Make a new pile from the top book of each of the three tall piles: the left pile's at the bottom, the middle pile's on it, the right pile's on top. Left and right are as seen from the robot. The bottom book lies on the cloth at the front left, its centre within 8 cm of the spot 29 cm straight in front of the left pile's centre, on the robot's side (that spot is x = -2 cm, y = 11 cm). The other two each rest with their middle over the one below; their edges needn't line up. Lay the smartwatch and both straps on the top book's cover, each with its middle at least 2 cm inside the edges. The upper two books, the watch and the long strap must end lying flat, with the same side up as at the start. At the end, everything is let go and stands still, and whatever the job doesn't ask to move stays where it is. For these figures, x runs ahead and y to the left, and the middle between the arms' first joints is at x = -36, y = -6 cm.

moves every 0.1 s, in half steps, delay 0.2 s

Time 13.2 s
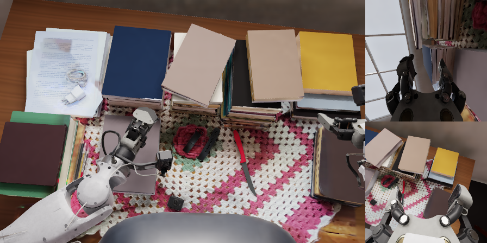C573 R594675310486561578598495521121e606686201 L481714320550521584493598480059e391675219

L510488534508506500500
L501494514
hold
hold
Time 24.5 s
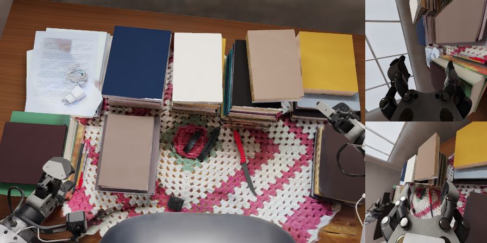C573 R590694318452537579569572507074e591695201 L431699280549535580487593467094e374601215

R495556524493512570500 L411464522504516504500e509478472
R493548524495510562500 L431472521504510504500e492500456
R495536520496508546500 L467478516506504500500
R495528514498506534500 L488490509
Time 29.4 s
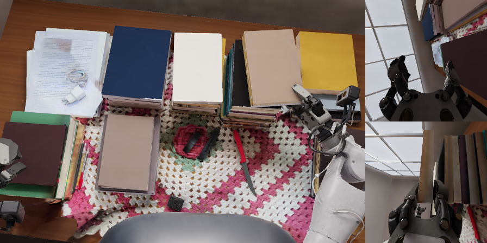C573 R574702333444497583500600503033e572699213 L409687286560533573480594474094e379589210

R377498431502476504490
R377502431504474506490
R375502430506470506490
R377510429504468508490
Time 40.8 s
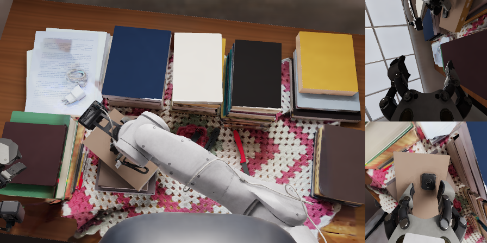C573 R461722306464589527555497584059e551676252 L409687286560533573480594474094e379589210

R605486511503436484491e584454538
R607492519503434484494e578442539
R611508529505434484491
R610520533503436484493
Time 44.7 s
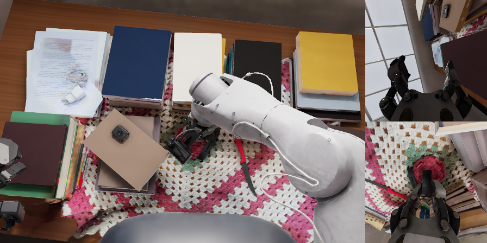C573 R512735310484598487428498569020e559625270 L409687286560533573480594474094e379589210

hold
R486484497500518500490
R472468495500538500490
R458444496500558502490
R450428500500572502490
R440430493500578502490e487436489
R429438485500582500490
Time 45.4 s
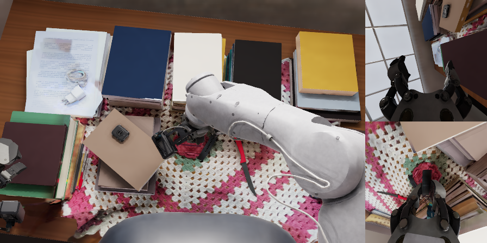C573 R506730309481598491448498585020e560621270 L409687286560533573480594474094e379589210

R420464468498580498490
R414484462500578498490
R418502456498570498490e470526503
R422510455498562498490e472544507
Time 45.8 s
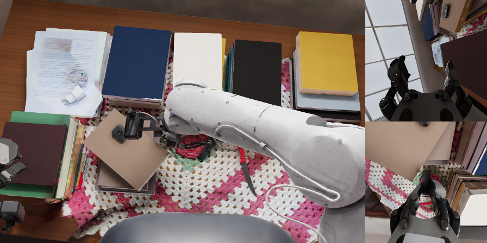C573 R491719306479598506515497599020e555611267 L409687286560533573480594474094e379589210

R436514461496550502490
R449514470496538502490
R471518487498522500490
R484522493500508500490
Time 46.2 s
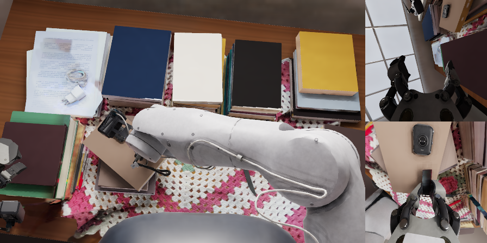C573 R479720298484598513552497585020e550616268 L409687286560533573480594474094e379589210

R496514498500504500522e506524504
R500506500500502500522e510518506
R500500500498502502516
hold
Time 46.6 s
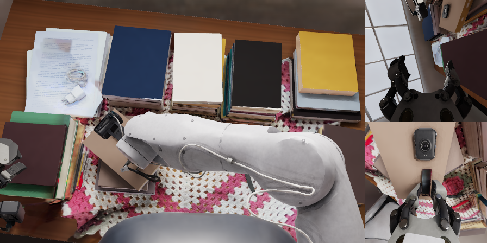C573 R476723296486598515561497579031e547620268 L409687286560533573480594474094e379589210

hold
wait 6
R510482502500482500500
R520466503500466500500
R557468513502450500500
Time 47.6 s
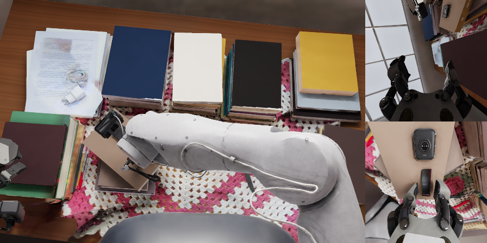C573 R476723296485598513559498581040e549620268 L409687286560533573480594474094e379589210

R585478516502436500500
R605502523502430498500e580492502
R605518527502428498500e576512503
R599538522500430500500
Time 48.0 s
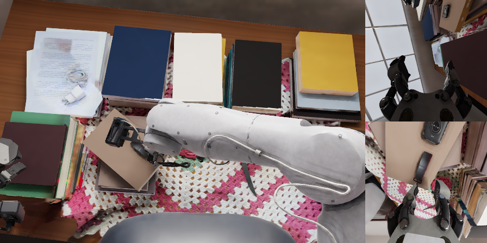C573 R487718298480598506520498598040e558615268 L409687286560533573480594474094e379589210

R593544524500432500500
R595546524498432498500
R593546524498432500500
R583540522498440500500e536546498
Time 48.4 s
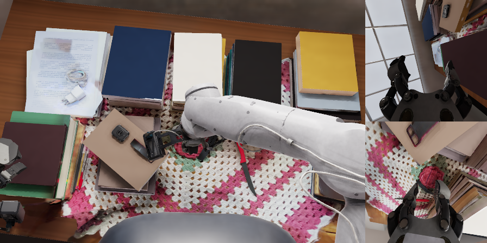C573 R506725304480598496465497593040e569619269 L409687286560533573480594474094e379589210

R575532519498446500500
R555522516500460500500
R541518514498470500500
R520510507498484500500e482490503
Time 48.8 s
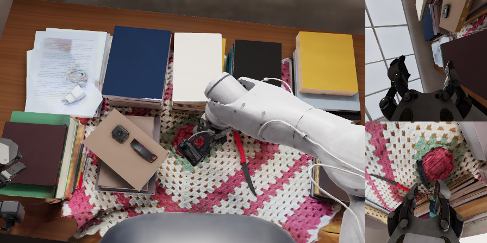C573 R521732309484598488428497570040e574626269 L409687286560533573480594474094e379589210

R506504504e484486503
hold
hold
R496500498
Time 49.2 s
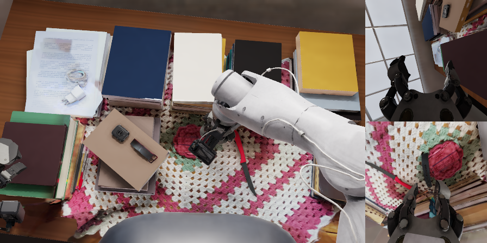C573 R525734310486598486422498563040e573626269 L409687286560533573480594474094e379589210

R496500498
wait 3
R498520496
R496542492500504500500
R495552488
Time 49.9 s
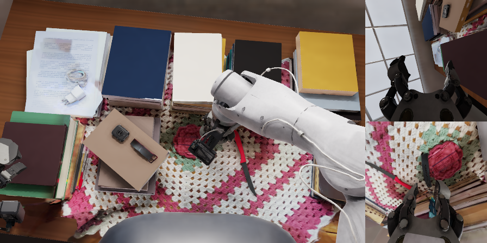C573 R525734310486598486422497562040e573626269 L409687286560533573480594474094e379589210

R495550488e472516503
R496540492e468508503
R502534494
R500518498500500500471
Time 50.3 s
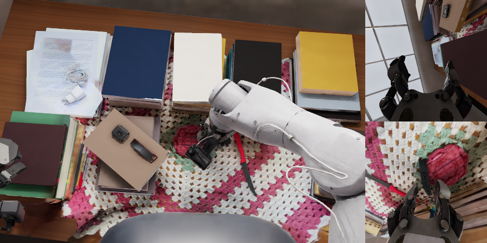C573 R523743308485598486423497564040e570631270 L409687286560533573480594474094e379589210

R500508498500500500471
R502504500500500500480
R500502502500500500490
R500500502500500500491
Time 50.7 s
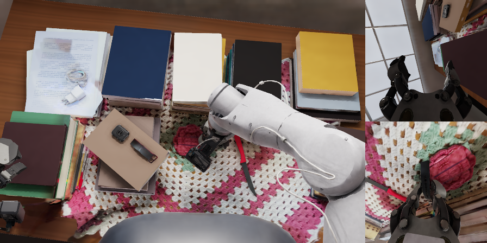C573 R523746307485598486423498563021e568632270 L409687286560533573480594474094e379589210

R500500502502500500491
hold
R502478504
R506454508
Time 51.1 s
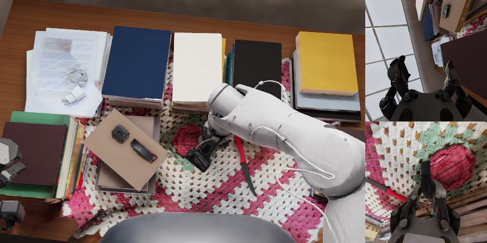C573 R523746307485598486423497563020e568631270 L409687286560533573480594474094e379589210

R508446510e496448498
R506452510e488448499
R508472506
R502490502
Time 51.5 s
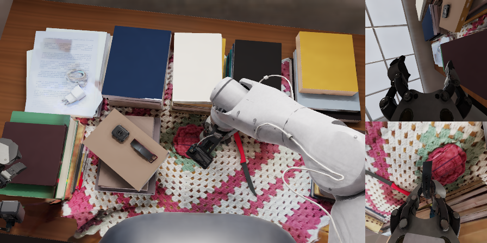C573 R524740308484598486423497564020e569626270 L409687286560533573480594474094e379589210

hold
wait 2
R483482489498518500490
R469462481496536500490
R441428485496554504490
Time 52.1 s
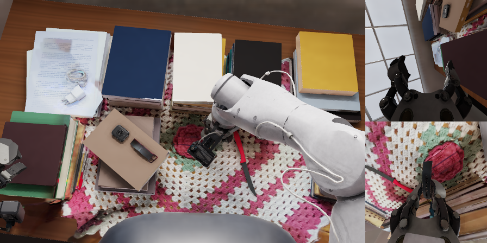C573 R524736309485598487425497566019e568621269 L409687286560533573480594474094e379589210

R421408488498566506490e485424485
R397410483500574502490e459420484
R385422475500578496490
R368446460500580494490e427458487
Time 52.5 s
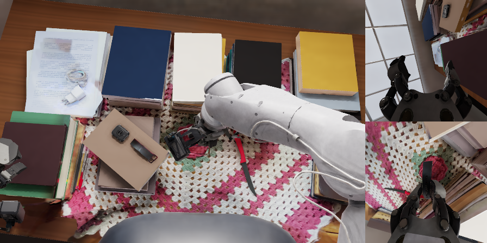C573 R512723306477597492457497590019e567613268 L409687286560533573480594474094e379589210

R358462450500580492490
R361486440496570494490
R368500448498566496490e424544503
R388512457498556498490e440564507
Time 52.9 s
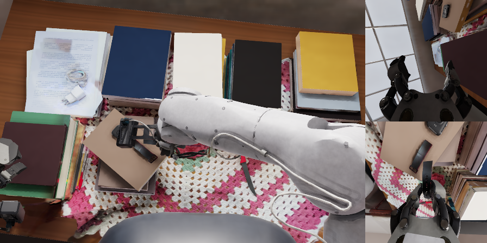C573 R487714299480598506515497599019e554606265 L409687286560533573480594474094e379589210

R400520456496546504490
R433528473498536502490
R455532482500526502490
R478532493500516502490e494554506
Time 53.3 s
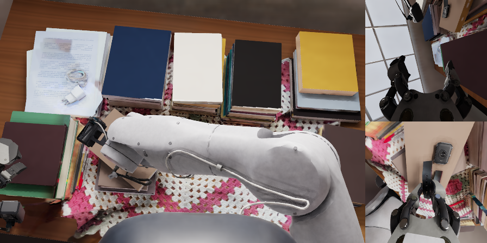C573 R467716291485598513553497585019e542615266 L409687286560533573480594474094e379589210

R490528494e506552508
R496518494496504502524
R500506498498502500524
R500500500498500500518
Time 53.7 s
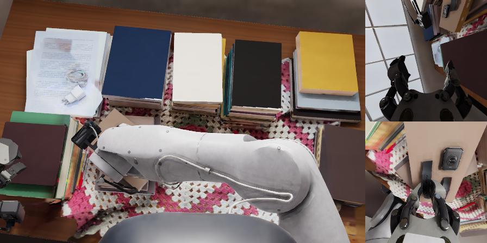C573 R463722289486598515561497579022e539623266 L409687286560533573480594474094e379589210

hold
hold
hold
hold
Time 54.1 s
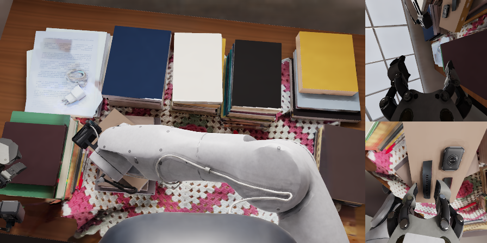C573 R463722290486598514561498579042e539624266 L409687286560533573480594474094e379589210

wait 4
R510470500
R518440499
R564432497502500500512
R606440493502500500512e619458515
R630448492502502500518e640466508
R628452488500502502512
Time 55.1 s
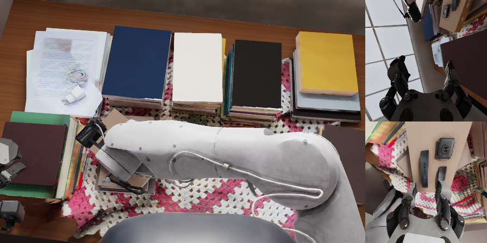C573 R471712288486598514560498580050e548616267 L409687286560533573480594474094e379589210

R630452490500502502518
R630452492502502500513
R624456492502502500517e626478458
R616458491500500500511e620490451
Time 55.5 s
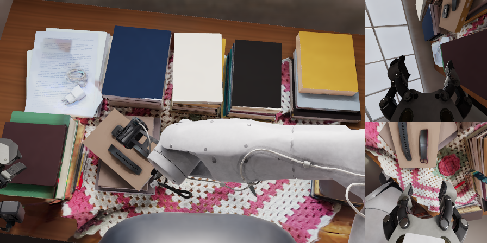C573 R497703285485598514561498579071e575609265 L409687286560533573480594474094e379589210

R588466492500502502511
R568474497502502502506
R538488496
R514496499
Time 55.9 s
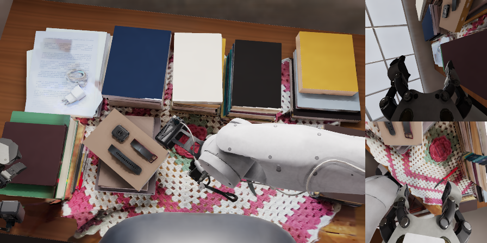C573 R517696284485598514561498579087e595606257 L409687286560533573480594474094e379589210

hold
hold
hold
hold
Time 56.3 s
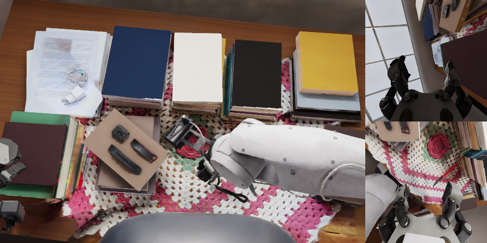C573 R520695284485598514561498579089e599605255 L409687286560533573480594474094e379589210

hold
hold
hold
hold
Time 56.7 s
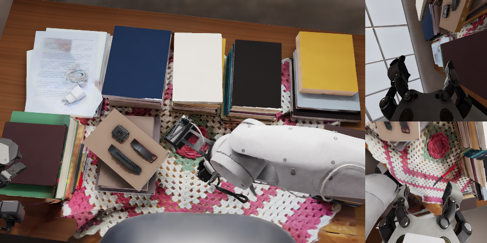C573 R520695283485598514561498579089e599605255 L409687286560533573480594474094e379589210

hold
hold
hold
hold
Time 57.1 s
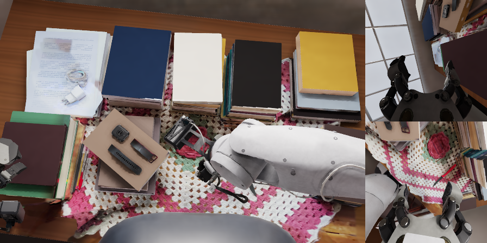C573 R520695283485598514561498579089e599605255 L409687286560533573480594474094e379589210

hold
hold
hold
hold
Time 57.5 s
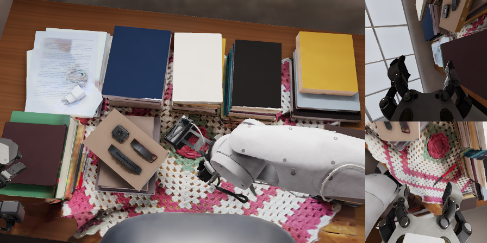C573 R520695283485598514561498579089e599605255 L409687286560533573480594474094e379589210

done
